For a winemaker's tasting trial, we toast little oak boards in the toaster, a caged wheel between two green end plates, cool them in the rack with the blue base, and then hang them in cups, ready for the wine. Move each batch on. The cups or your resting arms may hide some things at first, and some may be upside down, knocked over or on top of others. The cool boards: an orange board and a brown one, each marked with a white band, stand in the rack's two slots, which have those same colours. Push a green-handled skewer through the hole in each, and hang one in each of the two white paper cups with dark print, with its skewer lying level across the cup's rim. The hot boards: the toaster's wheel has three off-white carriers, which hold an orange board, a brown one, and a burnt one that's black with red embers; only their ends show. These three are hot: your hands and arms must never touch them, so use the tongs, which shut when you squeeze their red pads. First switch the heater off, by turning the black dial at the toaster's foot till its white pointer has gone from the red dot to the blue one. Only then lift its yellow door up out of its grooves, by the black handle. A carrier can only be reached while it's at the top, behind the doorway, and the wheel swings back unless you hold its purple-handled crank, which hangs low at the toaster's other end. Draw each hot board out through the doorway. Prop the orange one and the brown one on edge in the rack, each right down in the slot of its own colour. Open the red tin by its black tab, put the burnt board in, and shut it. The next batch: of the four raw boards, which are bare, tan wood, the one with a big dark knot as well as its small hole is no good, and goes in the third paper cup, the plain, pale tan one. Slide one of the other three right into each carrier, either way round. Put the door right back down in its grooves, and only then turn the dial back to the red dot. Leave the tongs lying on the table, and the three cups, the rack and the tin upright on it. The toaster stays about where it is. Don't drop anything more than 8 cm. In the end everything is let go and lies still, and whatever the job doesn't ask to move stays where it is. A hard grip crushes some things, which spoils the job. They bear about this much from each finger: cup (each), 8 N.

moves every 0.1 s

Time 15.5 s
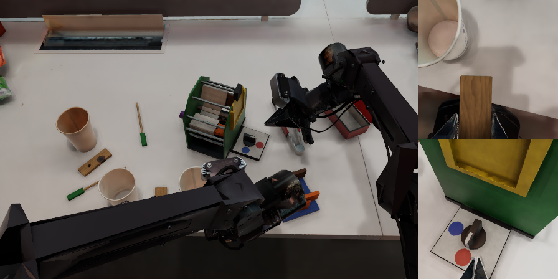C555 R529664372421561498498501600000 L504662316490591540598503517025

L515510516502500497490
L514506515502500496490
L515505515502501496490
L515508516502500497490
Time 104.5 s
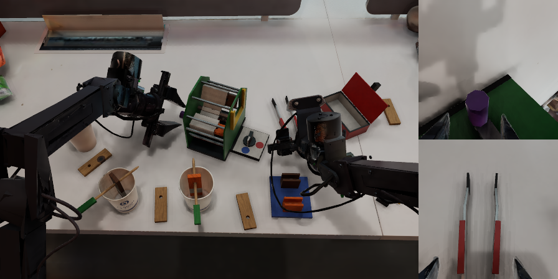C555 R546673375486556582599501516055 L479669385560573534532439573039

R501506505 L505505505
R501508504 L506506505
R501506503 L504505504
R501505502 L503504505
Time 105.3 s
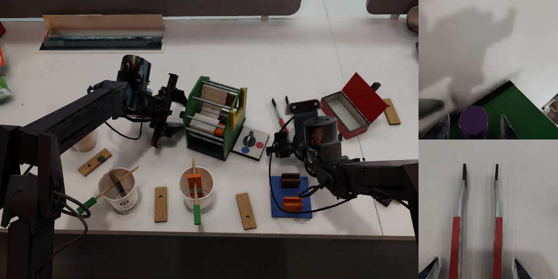C555 R546678377486556582599501516055 L483673386561572534532439573039

L499500503
L498499503
L498500503
R501500500500499500473 L498500503501500500470
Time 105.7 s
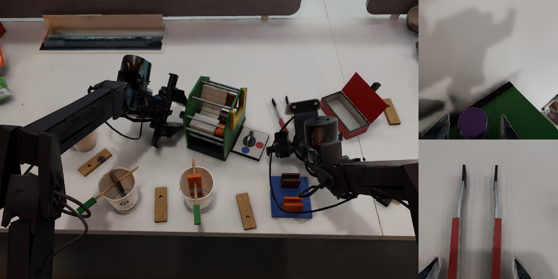C555 R546678377486555582599501516055 L483673387560572534532439573039

R500500500500499500473 L498500502501500500470
R499500500500499500484 L499500501500500500483
L499500500500500500492
L499500500500500500492
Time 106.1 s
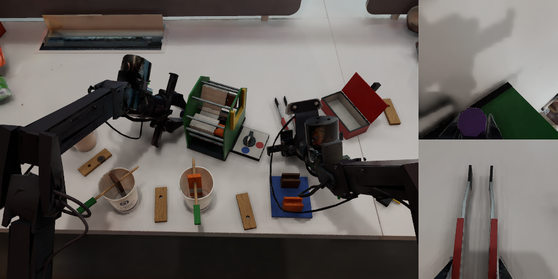C555 R546678377486555582599500517031 L483673387560572534532439572018

L500500500500500500492
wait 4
R500492499 L502499504
R500484499 L503498509
R500474494500492500500 L503498510
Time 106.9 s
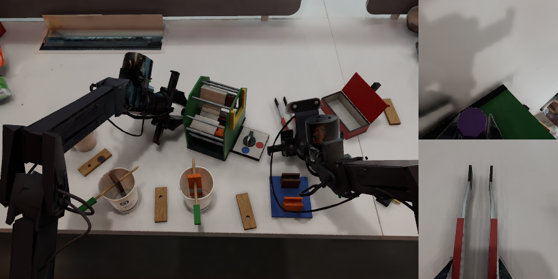C555 R546676376484556581598500519031 L484672389561572534532439572019

R499465491501485500500 L503498508
R499470488501480500500 L503497508
R500480485500479499500 L504495509
R499486483499478499500 L502497506
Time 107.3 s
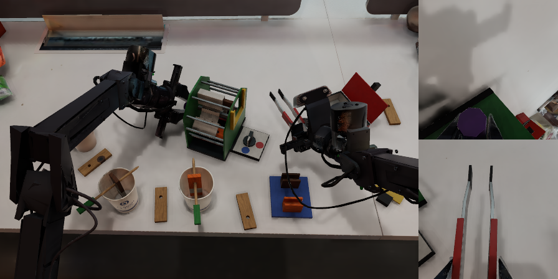C555 R546666373466555576591501541031 L485671392561572534532438572018

R497485482499477499500 L500500502
R497483483500477499500
R497481484501477499500
R497481483501477500500
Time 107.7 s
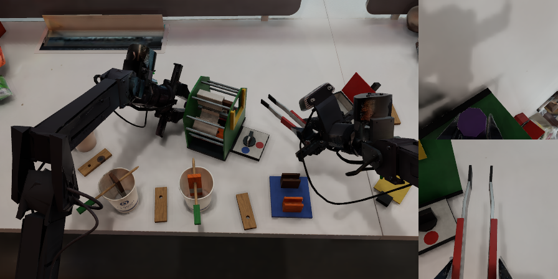C555 R546661368448556565579501562031 L486671393561572534532438572018

R497482482500477500500
R497482482500477500500
R497482482500477500500
R498489486500485500500
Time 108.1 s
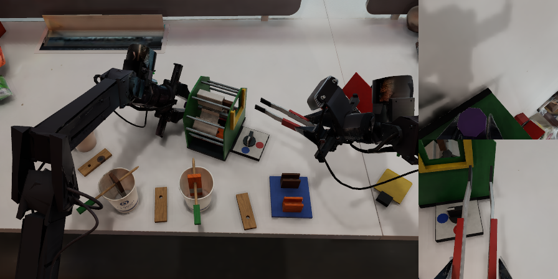C555 R545653363432555548557499582031 L485671393561572534532439572018

R495493487499487500500
R493494489498487500500
R493490490499487501500
R496494491498490501500
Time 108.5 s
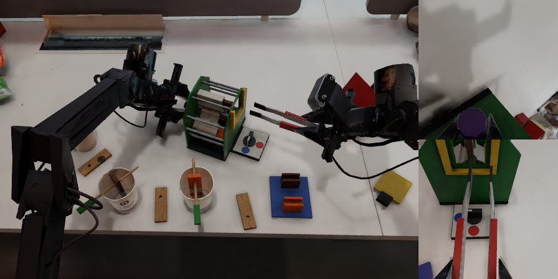C555 R543651361426555539546499589031 L485671393561572534532439572018

R495497494498494501500
R493499497498497502500
R491498499
R490497500
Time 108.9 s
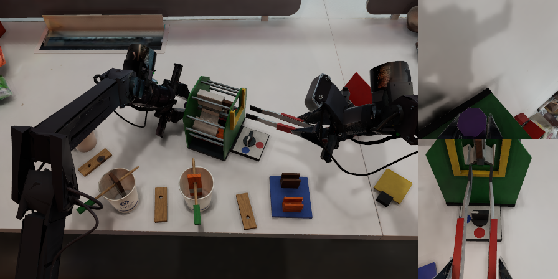C555 R541651360425556535542500591031 L485671393561572534532439572019

R492496500
R495497500
R498498500
R499498500
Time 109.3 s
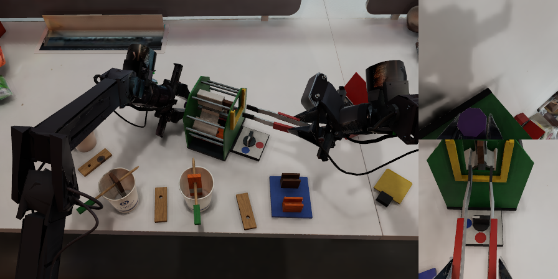C555 R540650361424555534541500591031 L485671393561572534532439572019

R499498499
R499498499
R499498499
R500498499
hold
